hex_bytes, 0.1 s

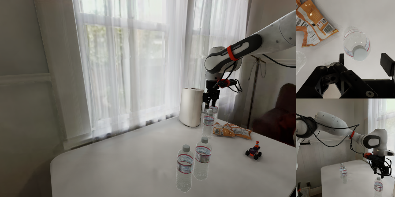R 380 316 840, 0 100 -1, -82 0 -58, 64. Camera 536, 0 29 96, 100 1 0

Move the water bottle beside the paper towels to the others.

7FC7F9857800800800516
